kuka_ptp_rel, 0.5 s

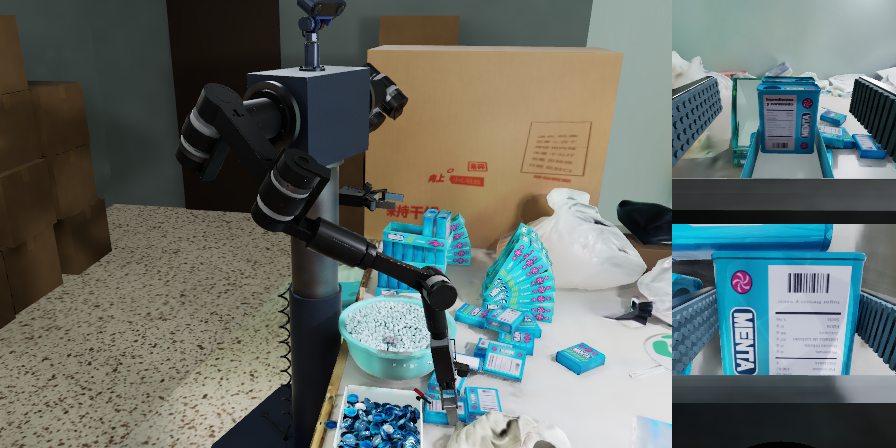R joints -35 77 -47 65 49 19, 550 -171 17, 19 11 -97, 38 -92 -3, 79. L joints 126 44 -101 -65 -119 57, 150 346 322, 99 17 0, 17 -99 1, 83. Torso joints 367. Base. Camera 890 -1252 884, -49 80 -34, 85 52 0

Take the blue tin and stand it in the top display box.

R: PTP_REL {A1 -1.57, A2 -6.79, A3 -10.78, A4 -7.45, A5 -4.90, A6 8.30}
R: GRIP(39.0)
L: GRIP(84.1)
SET_base({forward 0.0, left 0.0, turn_left 0.08})
